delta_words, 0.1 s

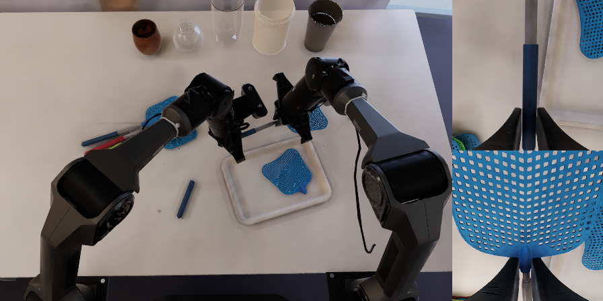R 131 777 393, -25 97 6, 36 15 -92, 9. L 12 771 342, 16 98 6, 40 -1 -92, 13. Camera 858, 0 93 38, 100 0 0

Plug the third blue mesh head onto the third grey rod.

R left 5 down 1 near 4 tipnear 1 ccw 1 tipleft 1 open 18 L right 7 up 3 away 3 tipaway 1 tipright 2 close 13
